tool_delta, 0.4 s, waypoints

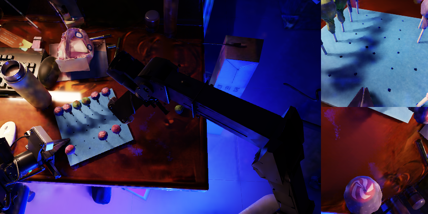R -47 644 345, -12 89 44, -66 -40 63, 3. L -281 750 228, 69 38 61, 66 0 -75, 0. Camera 766, 0 91 41, 100 0 0

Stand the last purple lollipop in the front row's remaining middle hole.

R564511450471518584497 L495503501500498498500
